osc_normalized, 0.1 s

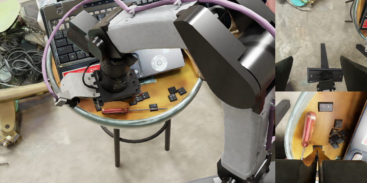R 252 -64 16, -2 9 -100, 100 9 -1, 0. L 277 280 317, 47 2 -88, 3 -100 0, 87. Camera -120 4 713, 48 -12 -87, -23 -97 0

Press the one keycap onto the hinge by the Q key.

[-0.001, -0.020, 0.000, 0.000, 0.000, 0.000, 1.00, 0.000, 0.000, 0.000, 0.000, 0.000, 0.000, -1.00]
